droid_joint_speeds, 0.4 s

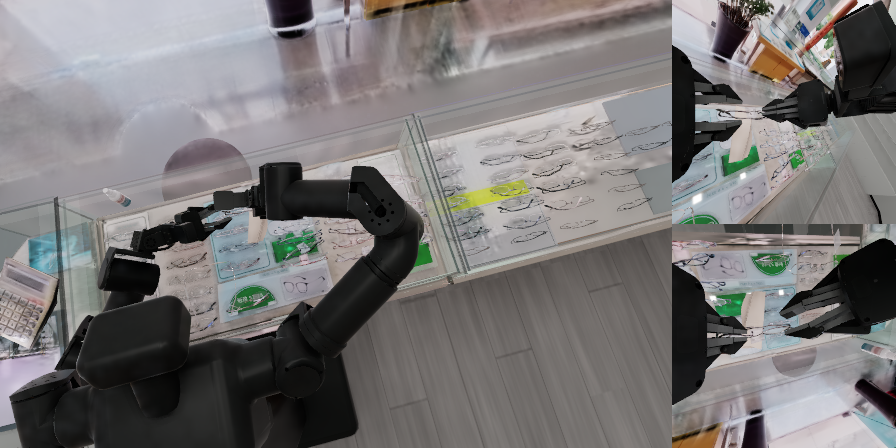R joints 54 -126 -42 -128 -70 40 9, 408 -173 105, 27 30 -92, 96 -17 23, 6. L joints -15 20 -38 -123 -23 33 -57, 400 -79 115, 27 -82 -50, -90 -3 -44, 26. Camera 42 -313 1155, 24 -5 -97, -25 -97 -1

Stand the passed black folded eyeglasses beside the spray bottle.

[0.00, 0.00, 0.00, 0.00, 0.00, 0.00, 0.00, 1.00, -0.08, -0.06, -0.11, 0.14, 0.02, -0.01, 0.11, 1.00]
